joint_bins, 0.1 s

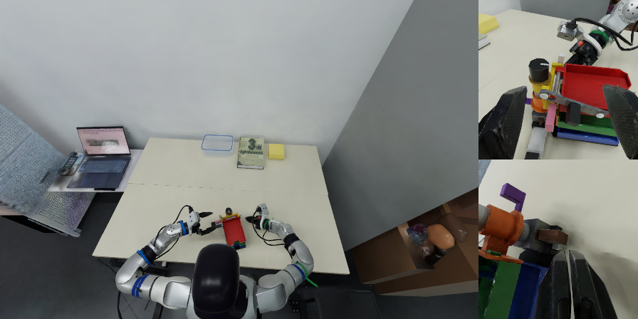R joints -47 -54 53 17 93 28 23, 337 -75 45, 40 79 -47, 44 -61 -66, 0. L joints -23 82 -27 -24 -70 4 -29, 272 76 182, 40 -88 -26, -91 -42 0, 59. Camera -48 -63 1021, 62 3 -79, 2 -100 -2

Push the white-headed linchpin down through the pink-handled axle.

126 134 130 135 126 127 128 0 128 128 128 128 128 128 128 189
